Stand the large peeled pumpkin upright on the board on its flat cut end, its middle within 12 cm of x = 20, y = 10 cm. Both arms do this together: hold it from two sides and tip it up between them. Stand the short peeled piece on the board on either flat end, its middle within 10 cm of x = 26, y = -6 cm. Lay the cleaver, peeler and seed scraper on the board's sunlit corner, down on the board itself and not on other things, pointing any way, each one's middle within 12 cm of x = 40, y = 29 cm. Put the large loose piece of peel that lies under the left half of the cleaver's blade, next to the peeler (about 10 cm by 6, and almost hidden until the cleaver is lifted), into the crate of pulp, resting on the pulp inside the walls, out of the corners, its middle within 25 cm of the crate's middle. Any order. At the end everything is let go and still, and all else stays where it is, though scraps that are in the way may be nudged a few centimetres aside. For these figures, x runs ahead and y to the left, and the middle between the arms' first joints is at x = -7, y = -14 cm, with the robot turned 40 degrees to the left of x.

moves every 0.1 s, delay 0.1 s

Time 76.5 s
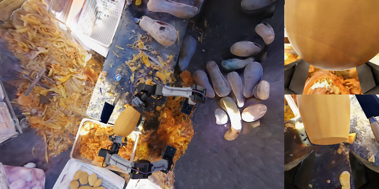C583 R493790262442552437427502569069 L463819207520549585597500477088

hold
L500499502
L500499502
L500499502
R495499494500499500500 L500499502
R492499488 L500499502
R488499483 L500499502
R484498482500499500500 L500499502
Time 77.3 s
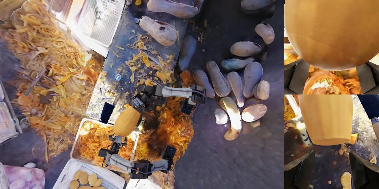C583 R493791258444553436426502567069 L463819207520549585597500477088

R480497484 L502498504503500500500
R476497485 L503497507506500501500
R475499485499501500500 L504497509508499501500
R474500485 L505496511510499502500
R473498485 L505494512511499503500
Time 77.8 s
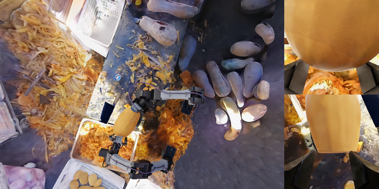C583 R490790251446554435424502565069 L463820207519545587598501478088

R473498484499501501500 L506492513511500503500
R477502489 L507491514510501504500
R480506495 L509489515510501503500
R487512502 L510486513509501502500
R490516505 L511483510508502501500
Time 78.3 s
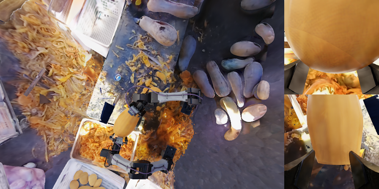C583 R487790246447554435423502564069 L462821210516537592598507480088

R495522508499502499500 L513473510510502499500
R499527510499502498500 L515464512514502498500
R500525511 L517450515519501497500
R501523513499501499500 L519439516522501496500
R505522512 L520433516522500495500
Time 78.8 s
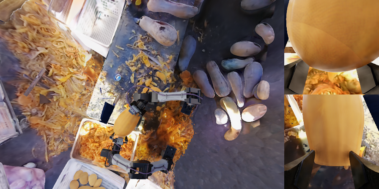C583 R488796249445554436425501566069 L463818211516529594598510480088

R509520510498500497500 L520427517523500494500
R510515508497499497500 L520426516521500495500
R511510505496497498500 L521425515521500494500
R510510504497498497500 L519425515521500495500
R509510502497498497500 L517426516520499496500
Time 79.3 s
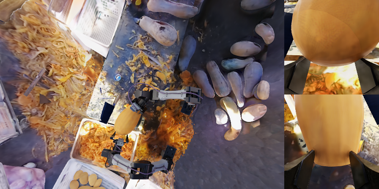C583 R490798254445553436425501566069 L466813213518523596598507480088

R507509500497499496500 L514428516521499497500
R506509500497499496500 L513428517521499497500
R506510499497499496500 L512429517521499497500
R506509499498499496500 L512429517521499497500
R505509499498500496500 L511429517521499497500
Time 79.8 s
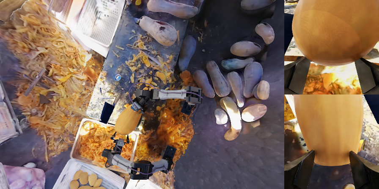C583 R490798254445552435424501565069 L467812212518523596598507480088

R505509499499500496500 L511431517521498497500
R507509504499500497500 L515424520520499497500
R507509503499500497500 L514426520520499497500
R506508502499500497500 L513426520520499497500
R505507500500500497500 L513427520520499497500
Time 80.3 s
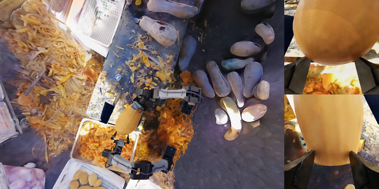C583 R491798255445550433424502565069 L468811212519522596598506479088

R504507501500501496500 L512428520520499497500
R504508501501501496500 L512429520520499498500
R504508501501501496500 L511431520520498498500
R507507505500501497500 L515424524520499498500
R506507504500501497500 L515425524520499498500
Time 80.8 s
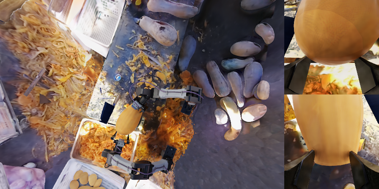C583 R491798255445550433424502564069 L468809212520522595598505478088

R506507504500501497500 L514425524520499498500
R506507501500501496500 L514427523519499498500
R505507501500501497500 L514429522519499497500
R504507502501501497500 L514430522519499497500
R504507502501501497500 L513431522519499497500
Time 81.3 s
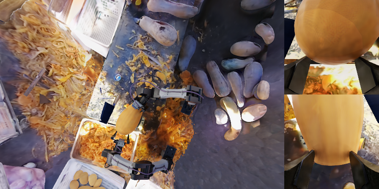C583 R492798256445550433424502565069 L468808213520523595597506478088

R504507501501501496500 L513431522519499497500
R504507501501501497500 L513431521519499497500
R504507501501501497500 L513431521519499497500
R504507501501501497500 L513431522519499497500
R504506501500501497500 L513431521519499497500
R503506501500501497500 L513432521519499497500
R503506500500501497500 L513432521519498497500
R500500500500500500500 L500500500500500500500
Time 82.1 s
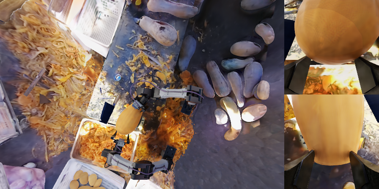C583 R492798256445550433424502565070 L468807213521522595597506477088

hold
L501498501
R499498500 L503489504503500499500
R497495499 L505477507507499498500
R497495499 L505477507507499498500
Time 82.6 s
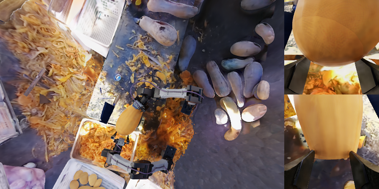C583 R493800256445551434424502565070 L467813212521528594597506476088

R497495499 L505477507507499498500
R497489499 L504482506504500499500
R497483499 L503487504500500500500
R497477499 L503492503497500501500
R497471499 L502497502494500501500
R497465499 L501502501492501504500
R495459499499499505500 L501505499491502506500
R491459499499499507500 L501502499492502506500
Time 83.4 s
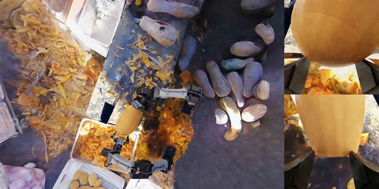C583 R496800256449555434425509565070 L468815212522532592597502476088

R487460500500499510500 L499502497492502506500
R483460500500499513500 L499502497493501506500
R478457500500499516500 L500502498493501506500
R476456501500499518500 L500504498493501506500
R475455501500499518500 L499504497492501506500
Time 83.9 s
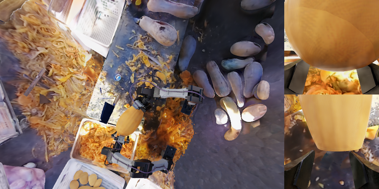C583 R498800256453559434426515565070 L468819212523538590597502474088

R477458500500499517500 L498504495492500506500
R481466500500499515500 L498504494492500506500
R487479499500499511500 L498502494493500506500
R492491499499499506500 L497499493494500506500
R495497499499499503500 L497497492495500505500
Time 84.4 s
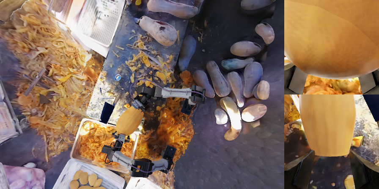C583 R493790256445552434425504566070 L468821213523541588596502473088

R497499499 L497497492495500505500
R498501499 L498496493495500505500
R499502500 L498496493495500505500
R500503500 L498496493496500504500
R500503500 L498495494497500503500
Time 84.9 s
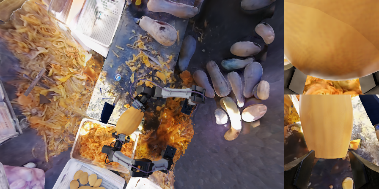C583 R493789256445550433424503565070 L468821212523545586596504473088

R500503500 L498495496
R500503500 L499496497
R500503500 L500496498
R500503500 L500496499
R500503500 L500496499
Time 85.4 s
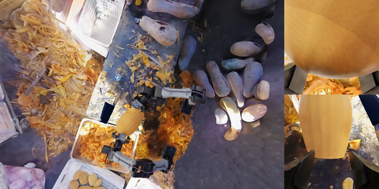C583 R493789256445550433424503565070 L467821211522548585596506472088

R500503500 L500497499
R500503500 L501497500
R500503500 L501497501
R500503500 L502497501
R501503500 L501497501
R501502500 L501497501
L500498501
L499498501
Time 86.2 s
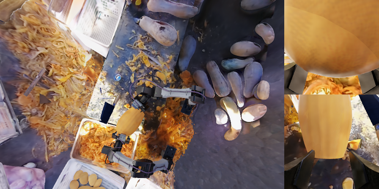C583 R492789256445550433424503565070 L468821211522547585596505472088

L499498501
L499499501
L499499501
R502504492501502499500 L502498504503500501500
R503507485502504499500 L505498506505500502500
R504512479503506499500 L507494507507501502500
R505516478504509499500 L507491508508501502500
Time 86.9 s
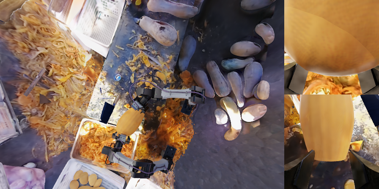C583 R493792251446552434424505565070 L468820211521546586596506473088

R502513489503509501500 L506488510508501501500
R498506499503507504500 L506485511508501500500
R500504506502505504500 L506479513510501499500
R504506507502504503500 L508471516513501499500
R508509508502503501500 L509462518515502498500
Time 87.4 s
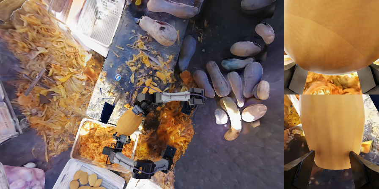C583 R493796248443553437428504569070 L469818211521543588596507473088

R511511508 L511455520517502498500
R513512509501502498500 L513447523519502497500
R516513509501502497500 L513439526522502498500
R517512510500502497500 L514433529523503498500
R519512509500501497500 L514430531524503498500
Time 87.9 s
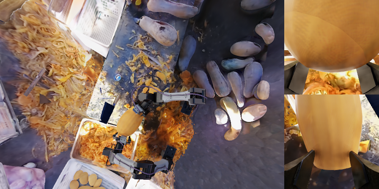C583 R494797250441551438428502570070 L470814211522539590597504474088

R519512508500501496500 L515431531523503498500
R519511507501500497500 L517433530522503498500
R519511507501500497500 L518435529520503497500
R519512508501500497500 L518436530519504497500
R519511507 L519438530519504496500
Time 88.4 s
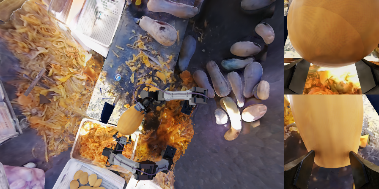C583 R496797253440550438430504571070 L472806213524534591596506473088

R519511506 L520440530518504495500
R520511506501498498500 L522442529517504495500
R520511506 L524443530516504494500
R520510505500497499500 L526445530516504493500
R520510505 L526448530515504493500
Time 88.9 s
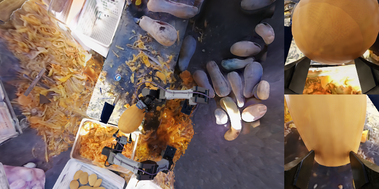C583 R499798256439550438430504571070 L474799216526531591595507470088

R519508504500497500500 L528451530513505492500
R519507503500497501500 L528454530512505492500
R517502501500497501500 L530457530510506492500
R516497499500497501500 L530460530509506491500
R514491498499496502500 L531465530508506490500
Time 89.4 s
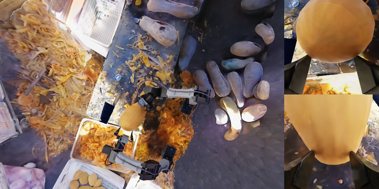C583 R502799260439549438431505572070 L477790221529528591594508467088

R513486497499496503500 L532468530507507490500
R513482498499496505500 L534471531507507489500
R513478499498495506500 L534476532505508489500
R513476500498495507500 L534482532503508489500
R513475502498495507500 L533489532501509489500
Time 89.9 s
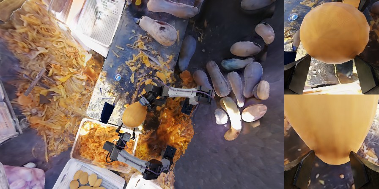C583 R505796261440549437431507572070 L482782228534522591593508463088

R513474504499495508500 L531495531499509490500
R514473505499495508500 L528501530497509491500
R514473506499495508500 L526506529494508493500
R514472506499495509500 L523511527491507496500
R513471505499494509500 L521515526489507498500
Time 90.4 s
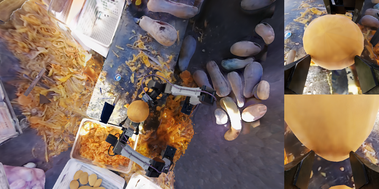C583 R509793266439547436431509572070 L491774239544514589589504455088

R512469503500493510500 L518517525489506500500
R511471502500492512500 L514520523488505502500
R509473503500491514500 L511522522488504504500
R507474502499491516500 L508523521488502505500
R505475501499491517500 L505524520488502506500
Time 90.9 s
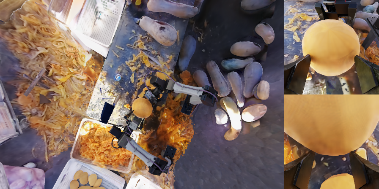C583 R515793271441548435431512571070 L500772247553515584585499447088

R504477501499491517500 L502524518488501507500
R503479500499492517500 L500524517489500507500
R503484502500494515500 L498524515490499506500
R502488504502496513500 L496524514491498506500
R501490507504498511500 L489524509491496507500
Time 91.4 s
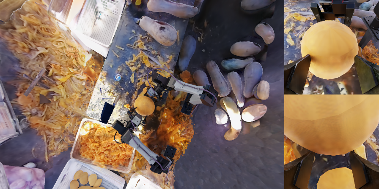C583 R517793274440544433429510570071 L504772252556519581583497444088

R503495510505501507500 L486525505491496508500
R507495512505503506500 L484523499492496508500
R511493513504504505500 L481521494493496508500
R520483517503506504500 L475509485494497508500
R527476520503507502500 L470498477494497507500
